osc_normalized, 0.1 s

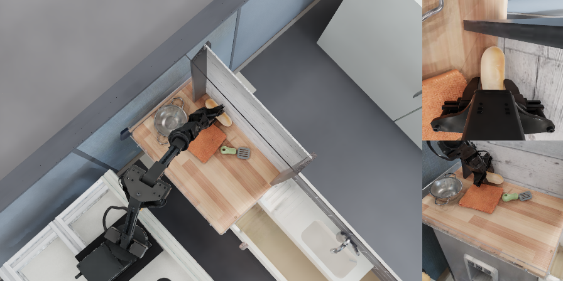R 413 120 24, 58 3 -81, 81 2 58, 33. Camera 201 -87 1411, 11 11 -99, 76 -65 1

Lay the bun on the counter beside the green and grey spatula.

[0.000, 0.000, 0.000, 0.000, 0.000, 0.000, -0.22]
